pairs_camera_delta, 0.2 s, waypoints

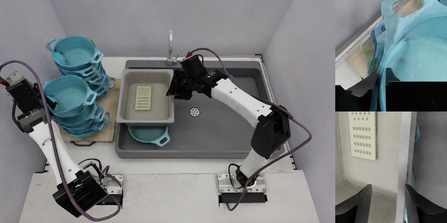R 21 -71 922, -46 -3 89, 86 23 46, 40. L -461 -24 810, -49 -27 83, 70 -69 19, 9. Camera 975, 2 -50 -87

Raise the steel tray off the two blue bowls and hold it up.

R: position x=+11 y=+2 z=+19 rotation rx=-0.5 ry=+5.8 rz=-1.0 grip=+1 | L: position x=-6 y=+0 z=+4 rotation rx=+1.0 ry=-1.5 rz=+1.3 grip=-9
